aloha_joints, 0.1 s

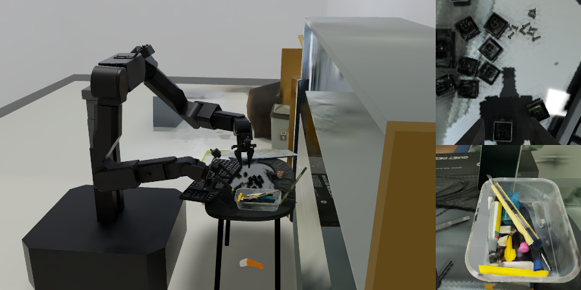R joints 4 4 -1 -104 -4 0 31, 448 -224 88, 94 0 -35, 0 -100 0, 99. L joints 42 -15 -43 65 38 -47 -66, 495 39 48, 11 -43 -90, -97 -24 -1, 30. Camera 562 -1767 802, -10 93 -34, 99 10 0
[0.736, -0.265, -0.754, 1.140, 0.662, -0.817, -1.144, 0.30, 0.065, 0.065, -0.016, -1.816, -0.074, 0.001, 0.541, 0.99]

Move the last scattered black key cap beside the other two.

[0.742, -0.278, -0.763, 1.118, 0.666, -0.858, -1.132, 0.32, 0.069, 0.065, -0.016, -1.813, -0.074, 0.001, 0.535, 0.99]
